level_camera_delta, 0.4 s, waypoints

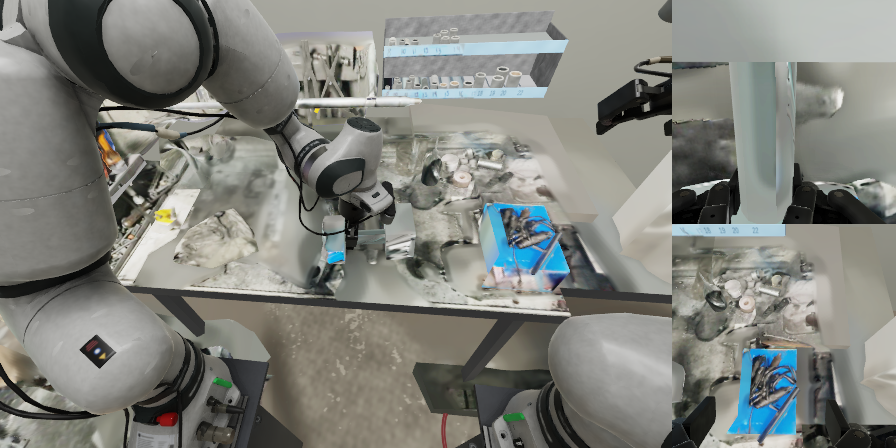R 432 296 424, 7 86 50, 99 1 -15, 89. L -12 675 536, -12 99 -3, -4 -3 -100, 41. Camera 699, -6 75 66, 100 7 0

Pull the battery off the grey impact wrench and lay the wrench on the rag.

L501460500500500500459
